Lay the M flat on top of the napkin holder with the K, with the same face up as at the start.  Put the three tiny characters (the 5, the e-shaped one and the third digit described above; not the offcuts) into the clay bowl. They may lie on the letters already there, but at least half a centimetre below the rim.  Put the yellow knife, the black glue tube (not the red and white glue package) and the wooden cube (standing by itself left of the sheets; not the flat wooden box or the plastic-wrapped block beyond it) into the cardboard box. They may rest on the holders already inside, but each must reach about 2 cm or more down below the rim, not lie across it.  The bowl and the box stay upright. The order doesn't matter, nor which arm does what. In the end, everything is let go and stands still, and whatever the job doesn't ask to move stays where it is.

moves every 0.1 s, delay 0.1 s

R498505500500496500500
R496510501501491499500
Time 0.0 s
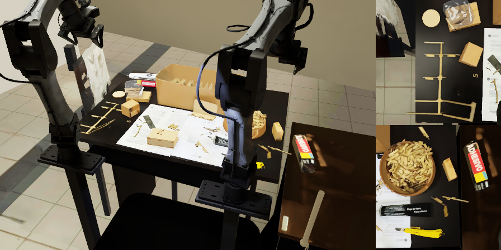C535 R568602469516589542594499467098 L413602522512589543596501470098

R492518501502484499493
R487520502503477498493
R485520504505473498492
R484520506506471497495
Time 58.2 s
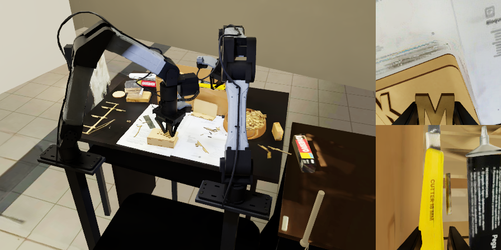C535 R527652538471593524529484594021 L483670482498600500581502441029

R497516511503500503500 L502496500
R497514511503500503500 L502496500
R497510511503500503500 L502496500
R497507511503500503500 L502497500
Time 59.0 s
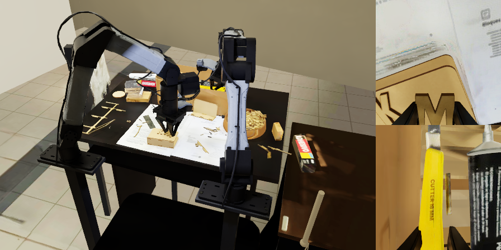C535 R527655539471592525529484594021 L484670482498600500580502441029

R497506509502500503500
R497506509502500503500
R497505509503500503500
R497504509503500503500
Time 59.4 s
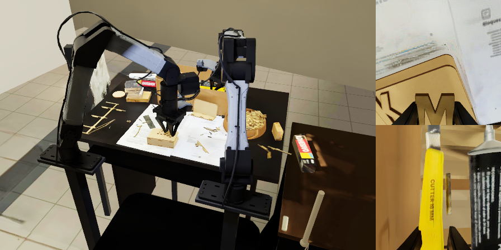C535 R527656539471593524529484594021 L484669482498600500580502441029

R497503509503500503500
R497503509503500503500
R497503509503500503500
R497503509503500503500
R497503509503500503500
R497503509503500503500
R497503508502500503500
R497504505
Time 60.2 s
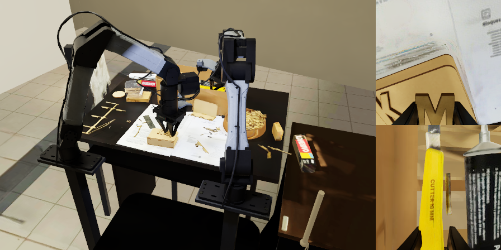C535 R527656540471592526529483594021 L484669482498600500581502441029

R498501503
R498498503
R499497503
R499497503
R499497503
R499497503
R499497503
R499497503
R499497503
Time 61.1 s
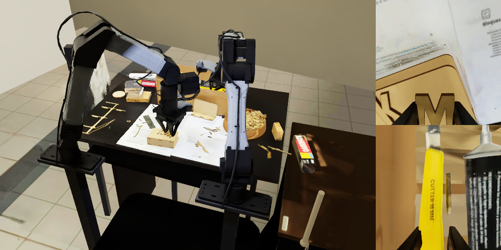C535 R526657541470592525529483594021 L484669482498600500581502441029

R500497502
R500498501
hold
hold
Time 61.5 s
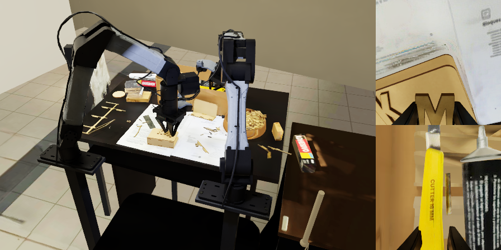C535 R526657541469591526529483594021 L484669482498600500581502441029

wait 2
L500502500
L500505500
R501499500500500500515 L500504500500500500514
R501499500500500500515 L500504500500500500514
R501499500500500500510 L500504500500500500510
L500504500
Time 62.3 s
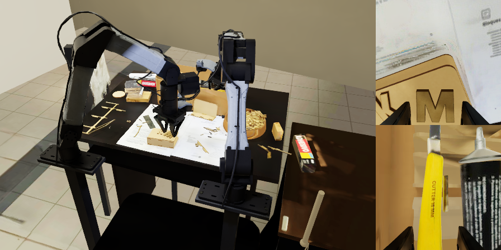C535 R526657541468591526529483594035 L484669482498600500581502441042

L500504500
L499504500
L498504500
L497504499
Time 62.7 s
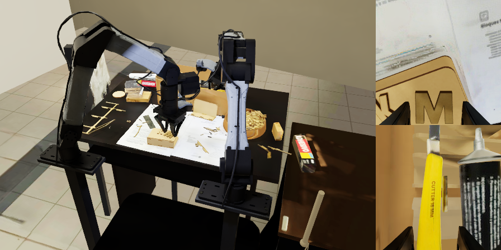C535 R526657542468591527529483594035 L484669482499600501581501441042

L497504499
L496504499
L496504499
L496504499
L496504499
L496504499
L497504499
L498503500
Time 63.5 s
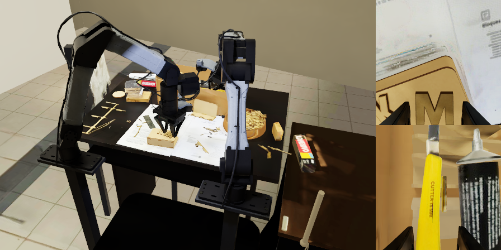C535 R526656542468591527529482594035 L484670482498600501581502441042

L499502500
L499502500
L499502500
L499502500
L499502500
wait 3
R499488496500497497500 L499490500
R499475492501494495500 L498480501
R498458486501490492500 L494465506500499500500
R496448479501486490500 L490451510
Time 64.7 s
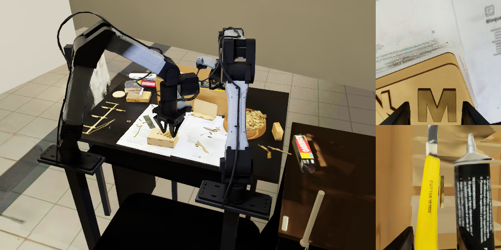C535 R526652542469591527527481594035 L483669481497600500581503441042

R493448470500484489500 L481451517501498498500
R491455462498483489500 L471458522
R492466458497485489500 L467471521
R492470454499485489500 L465483521499501501500
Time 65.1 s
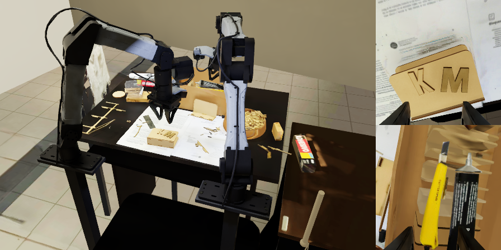C535 R524640537474593524512478597035 L479657487500600501583500444042

R491471451501485489500 L463491520499501502500
R490475447502485489500 L461494522
R493480463504488492500 L472493516
R493487466504489492500 L474493517500503500495
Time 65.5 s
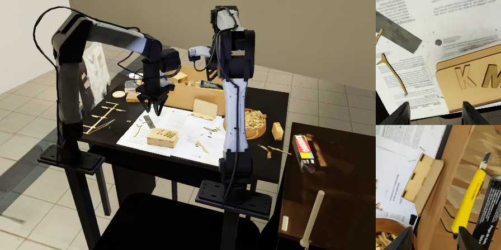C535 R521634522479596518497481598035 L468655495498600500585501447042

R494493466504489492500 L473494518500503499495
R492496458504488491500 L467495522
R492492467505489492500 L472494518
R492488468507489492495 L475494517501503499500
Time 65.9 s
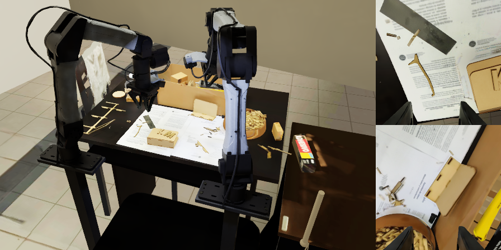C535 R518634510483597515486482597035 L458655501498600499586501448039

R493490467506489492495 L474495517501503499500
R492495458504488491500 L470496521
R494494466504490493500 L475496518
R495495466505490492500 L481500514502503499495
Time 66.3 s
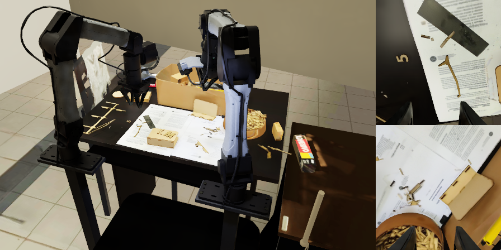C535 R514632499487598517474481595031 L450655507498600498586501449039

R495499464505489492500 L484506512502504499495
R494502459503488491500 L485509513502503499500
R494509463501490492500 L486516514503502499500
R497517470500493493500 L490523513503503499500
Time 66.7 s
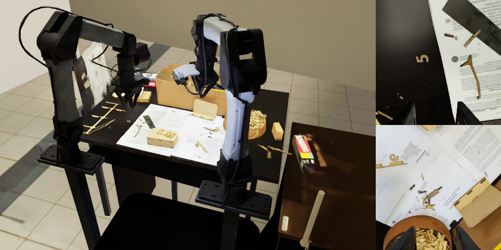C535 R511632488491598517463481591031 L444658510497600497586501449034

R500530478498496494500 L494528511502503499500
R501535485497498495500 L496530511502502499500
R501536492498499496500 L499521511502502499500
R500536494498500497500 L500512508502502499500
